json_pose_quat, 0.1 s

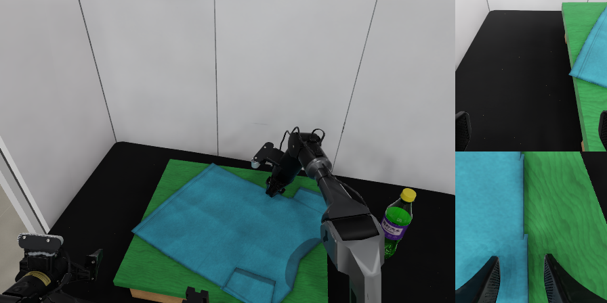R 448 -84 134, 19 27 -94, 92 -38 8, 35. L 107 316 204, 86 7 -51, 6 -100 -2, 101. Camera -265 -93 877, 74 15 -66, 19 -98 0
{"right": {"position": [0.448, -0.084, 0.134], "rotation": [0.060, -0.817, -0.552, -0.159], "gripper": 0.035}, "left": {"position": [0.107, 0.316, 0.204], "rotation": [0.025, -0.867, -0.023, -0.496], "gripper": 0.101}}

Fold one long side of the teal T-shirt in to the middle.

{"right": {"position": [0.449, -0.085, 0.130], "rotation": [0.053, -0.819, -0.549, -0.160], "gripper": 0.029}}
